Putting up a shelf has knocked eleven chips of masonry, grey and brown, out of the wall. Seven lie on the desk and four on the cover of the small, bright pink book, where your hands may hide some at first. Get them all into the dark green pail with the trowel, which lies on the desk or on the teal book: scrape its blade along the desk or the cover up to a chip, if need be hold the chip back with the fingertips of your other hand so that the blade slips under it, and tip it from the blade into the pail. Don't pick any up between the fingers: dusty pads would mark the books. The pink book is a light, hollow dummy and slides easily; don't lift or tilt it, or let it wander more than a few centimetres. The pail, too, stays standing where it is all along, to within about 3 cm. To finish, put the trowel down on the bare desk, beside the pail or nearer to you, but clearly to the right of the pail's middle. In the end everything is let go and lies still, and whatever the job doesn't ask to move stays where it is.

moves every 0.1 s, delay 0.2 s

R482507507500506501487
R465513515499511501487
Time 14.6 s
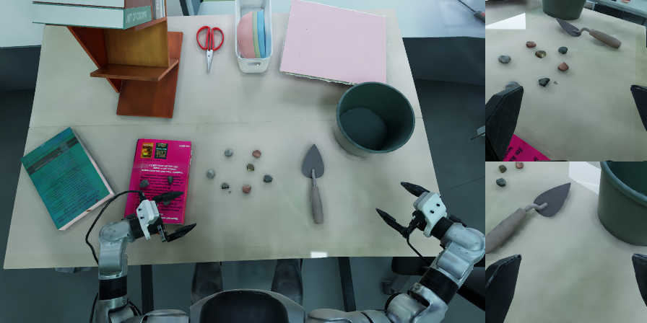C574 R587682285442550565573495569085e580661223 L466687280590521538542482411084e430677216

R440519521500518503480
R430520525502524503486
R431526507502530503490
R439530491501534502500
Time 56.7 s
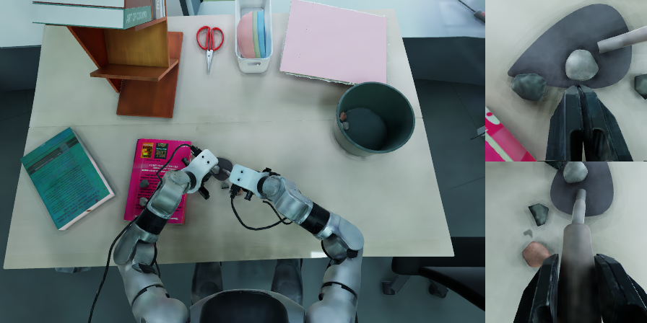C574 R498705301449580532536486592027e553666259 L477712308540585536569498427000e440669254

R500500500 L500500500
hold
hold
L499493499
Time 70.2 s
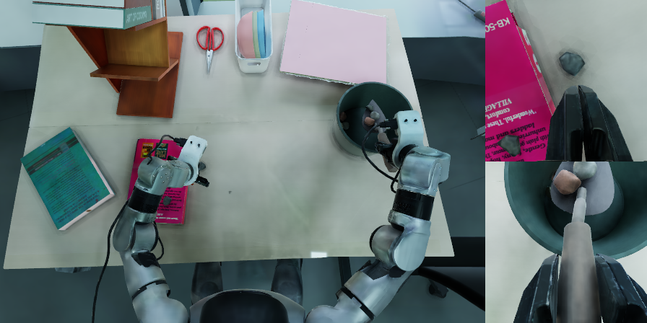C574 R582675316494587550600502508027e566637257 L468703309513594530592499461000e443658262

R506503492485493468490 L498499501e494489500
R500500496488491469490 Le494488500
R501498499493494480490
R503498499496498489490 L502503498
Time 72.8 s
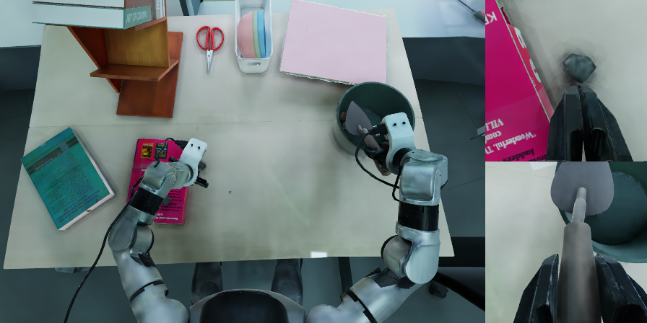C574 R569670314479583552595505531027e571637252 L467710311515594531591499458000e442657262

R417526509506465494490 L506507508501506501500
R422535507504466492490 L507507508502507500500
R431538507504470492490 L507507508502509500500
R435538506504472494490 L509507508503512499500
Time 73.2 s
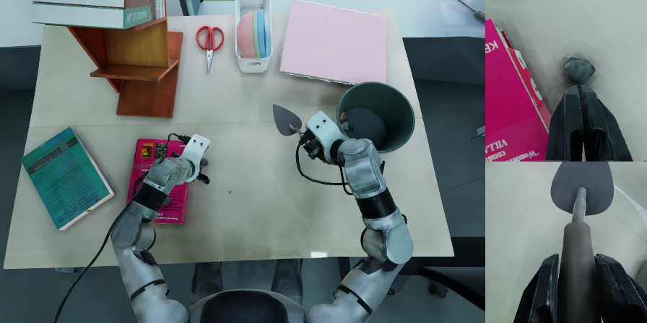C574 R535678318460581543570496572027e564644259 L469710314518593532589499454000e444655263

R450536505502480495490 L511507509504515498500
R458532504502485497490 L512508509505517498500
R472526500499493501490 L510508507504515499500
R478523494497497505490 L508509504503513499500
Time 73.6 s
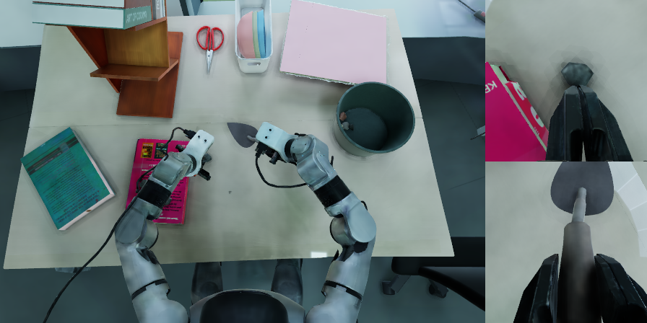C574 R515691320455583533545490588027e553649265 L472710318524591534583499444000e446654265

R483519490495500508490 L503503498501508500500
R484514488495500509490 L498497493499504501500
R486504492496499508490 L495495492500507499500
R488499495498499506490 L494493496503510497500
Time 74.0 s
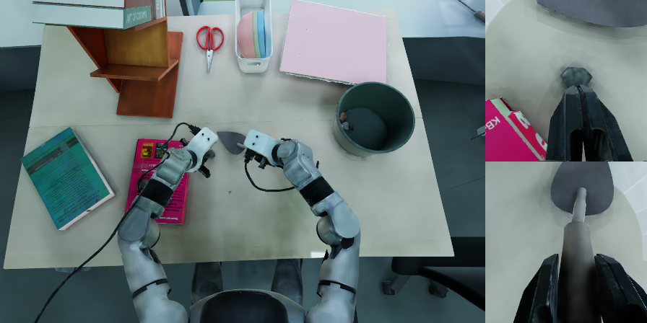C574 R508701318453584528541493591027e547654266 L475709321532588535574500432000e447654265

R490497497499499505490 L497494500506514495500
R492497498499499504490 L498497500506515495500
R492497497499499504490 L499499500504511497500
R492497497499499504490 L498500500502505500500
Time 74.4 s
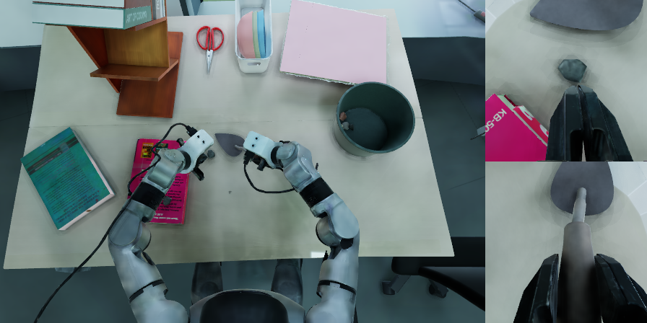C574 R507702318451583527541495591027e547655266 L474707319541585533565498424000e443653263

R493498497499499504490 L496502500
R496499498 L496502500
R498500499 L497502500
L497502500
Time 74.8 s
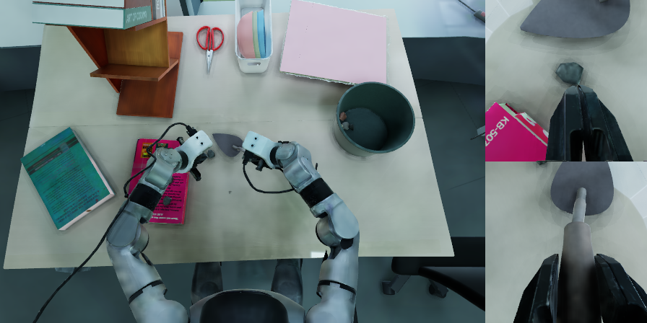C574 R506701317448581526541496591027e547655266 L474706319545583533560499420000e442653263

L497502500
L498502500
hold
hold
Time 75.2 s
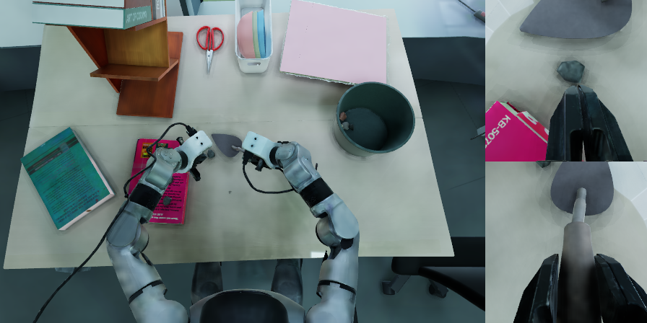C574 R505701317447581526540497591027e547656266 L473706319544583533560500420000e442653263

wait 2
R497503499502500498490 L500506501
R494506498504500496490 L500511502
R490509495505499494490 L500514503
R488509494506499493490 L498515504
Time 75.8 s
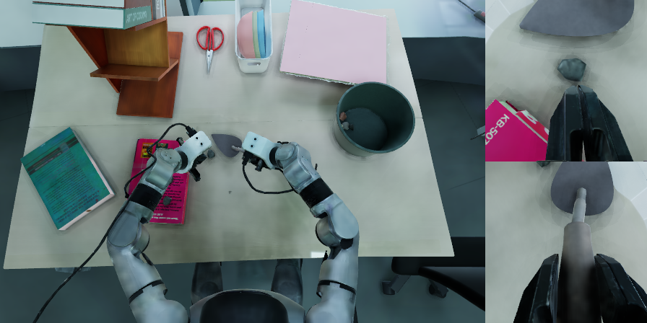C574 R505702317448581527541496591027e547656266 L473708319544584532560499420000e443654263

R489507493504499494490 L497510503
R489504493503500496490 L498504501
R490502493
R490501492
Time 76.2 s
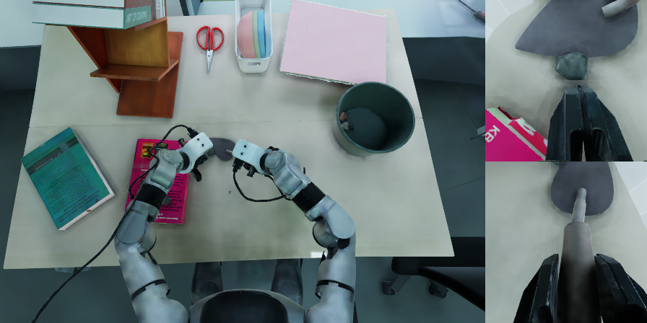C574 R501704315452582530540490591027e546658265 L473712320544584532560499420000e445656263

R491500492
R492500492
R495500496 L501499500
R497500498 L501497501
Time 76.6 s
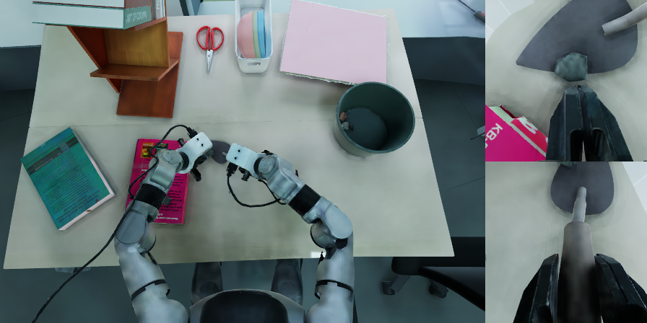C574 R497705313454583532540488591027e545659265 L473712320544584533560500420000e445656263

L504496503
L508495506
L511495509
L510496511
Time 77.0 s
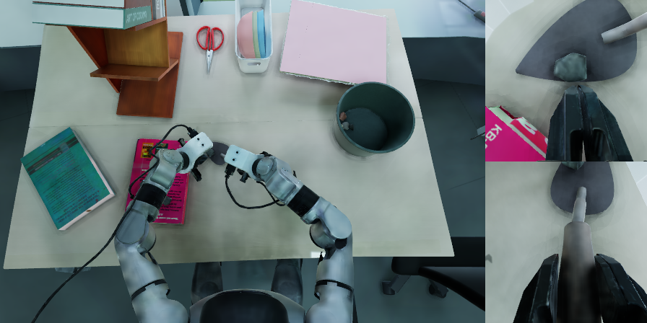C574 R497705312453583531540488591027e545659265 L474712320544584532560500420000e446656264

L509497510
L506498508
L502499505
L501498503
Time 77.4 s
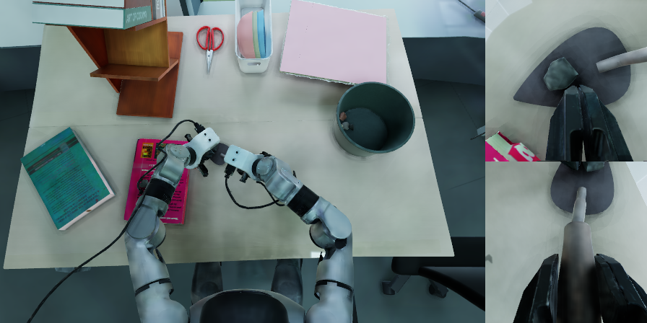C574 R496705312454583532540488591027e545659265 L478711323545584532560499420000e450656266

L497493500
L496487498
L491479493
L489473489
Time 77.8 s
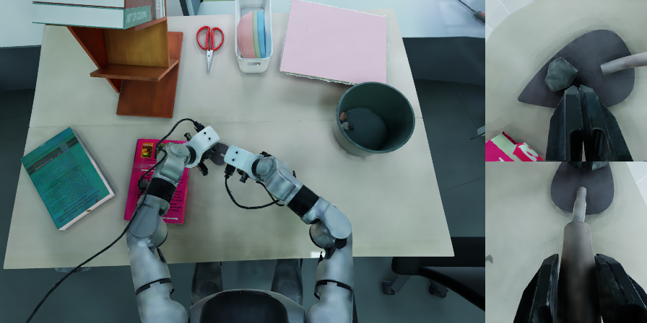C574 R496705312453583531540488591027e545659265 L477710323544584532560499420000e450655266

R502494501499500502490 L489473488
R503487501498500503490 L493475488
R505477503496500505490 L499484493
R505468505496500507490 L503490498
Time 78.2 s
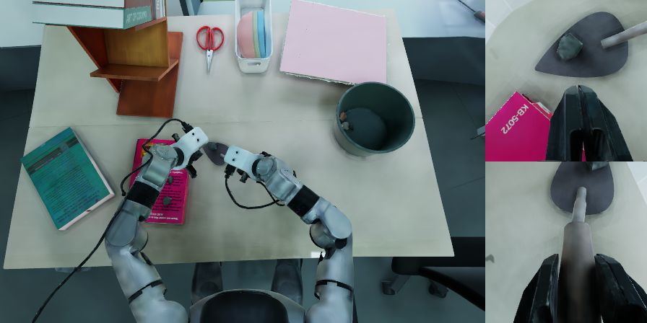C574 R497704311453583531539489591027e545659265 L470703320542585533561501421000e442651263

R505471505495501507490 L502495496501500497500
R505477504495501506490 L494495493501498498500
R496487499497500504490 L484496484501495498500
R489493496499498502490 L477497477501493498500
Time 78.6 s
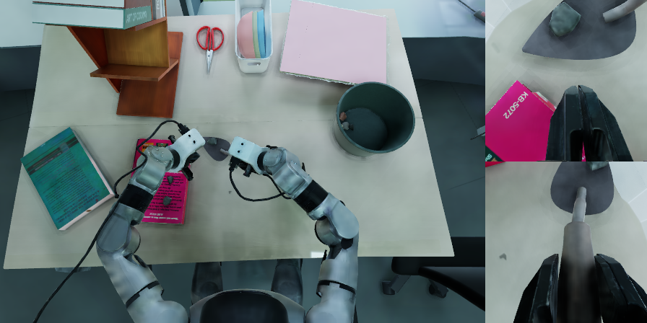C574 R498696313447581527539495592027e547655266 L469701318542585532560500420000e439649261

R473498489500495501490 L470496471501492497500
R461499483501493500490 L471494470501492497500
R458500482501493499490 L476495471501493496500
R459500482502493499490 L478495473502493496500
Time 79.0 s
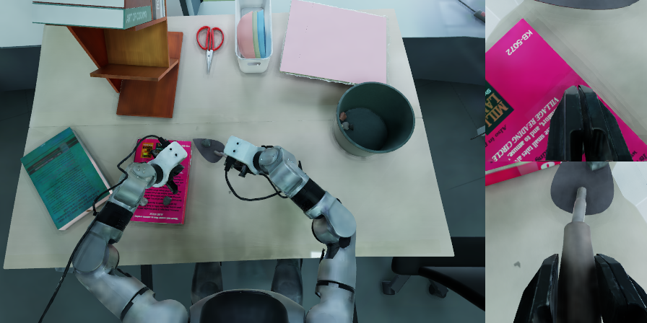C574 R492694310444580523536499593027e544654267 L456701309538585536568501427000e429647251

R467501486501495499490 L481495481502494497500
R478502491501497498490 L491495488502497497500
R490502497 L497495496502499498500
R497501499 L499496500
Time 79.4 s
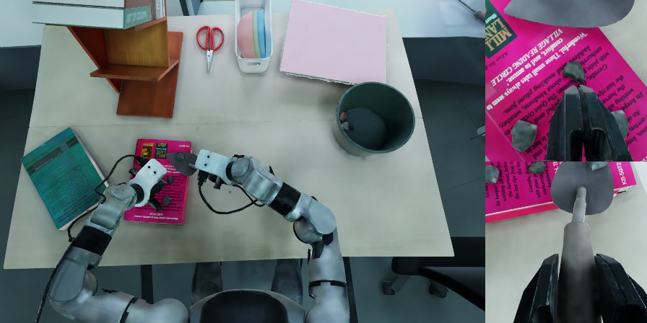C574 R477693303442579518527498596027e535654268 L446701299536585539574500433000e423643240

R502500502 L502497502
L501498502
L501498502
L501498502
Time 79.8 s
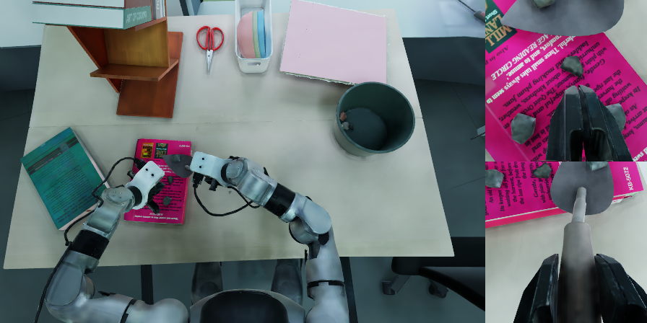C574 R475694303442580518526497596027e533654268 L446700298536584540574500433000e422642239

L500498501
hold
hold
hold
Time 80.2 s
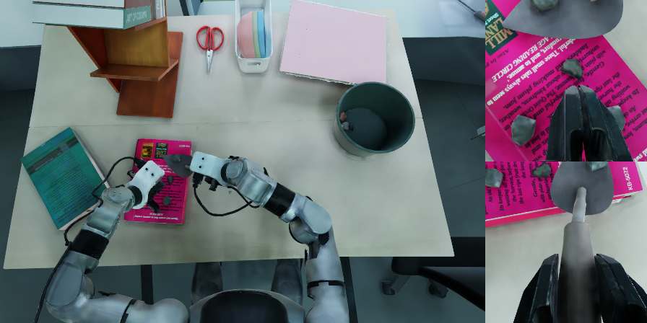C574 R475694303443580518526497596027e533654268 L446700298537584541575500433000e422642239

hold
R499502500501501499490 L500506501
R497504499502501498490 L500512502
R495508496504501496490 L500517504
R492511493505500495490 L498519504
R491511492505500495490 L497514502
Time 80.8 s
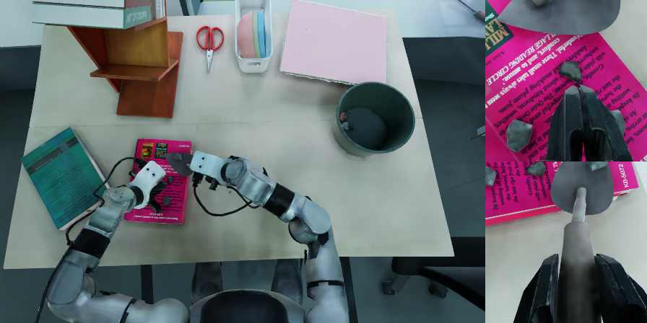C574 R475694303445581521528494596027e533654268 L447702299538583541575498433000e422644239

R491510493505501496490 L496507501
R492506493503501498490 L496506497
R492503491 L496506497
R491501489 L497506497
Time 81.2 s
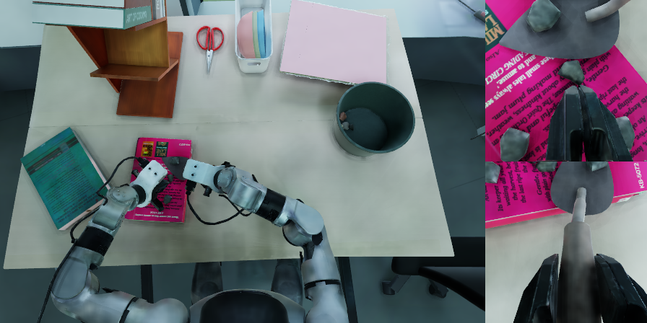C574 R473697301448582525528489595027e530656267 L447704300539582542575499433000e423646241

R489501487 L497506497
R490501488 L497506497
R492501489 L497505497
R494500491 L498502498
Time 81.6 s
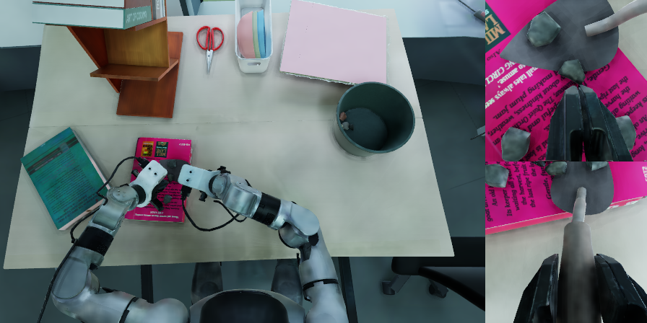C574 R470698299450582527529486595027e528658266 L447704300539582542574499433000e423646241

R494499492 L499499499
R494499493498498501490 L501499500
R496499494 L504497503
R496499496 L507495506
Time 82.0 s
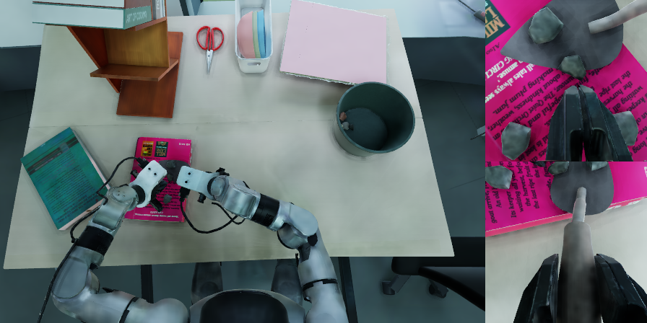C574 R469698298451582528530486594027e528658266 L446705300537584541575500434000e423646241

R498500498 L507495507
R497500498 L506495506
R497500498 L504496505
R498500498 L501490501
